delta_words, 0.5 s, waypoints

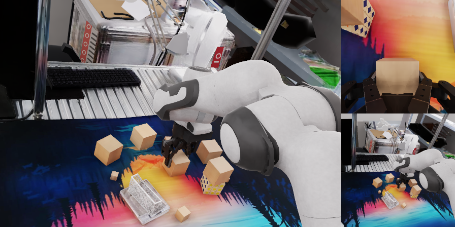R 254 778 842, 9 98 -15, -87 0 -50, 57. Camera 822, 17 57 80, 96 -29 0

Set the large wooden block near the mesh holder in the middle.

R left 2 down 2 away 3 tipaway 1 tipleft 1 close 40
